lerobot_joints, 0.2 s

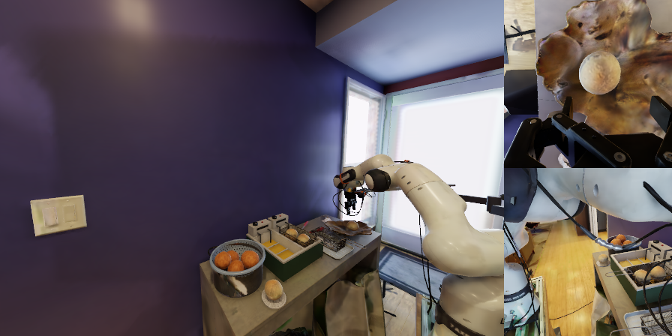R joints -43 49 -14 -67 3 119 -45, 451 -631 155, -7 -13 -99, 12 98 -14, 87. Camera 135 714 637, 70 -70 -12, -71 -71 -1
{"j1.pos": -43.3, "j2.pos": 48.8, "j3.pos": -14.0, "j4.pos": -66.6, "j5.pos": 3.1, "j6.pos": 118.6, "j7.pos": -45.5, "grip.pos": 99}

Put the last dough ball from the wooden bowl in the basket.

{"j1.pos": -44.2, "j2.pos": 50.5, "j3.pos": -13.6, "j4.pos": -63.9, "j5.pos": 3.5, "j6.pos": 116.7, "j7.pos": -47.1, "grip.pos": 100}
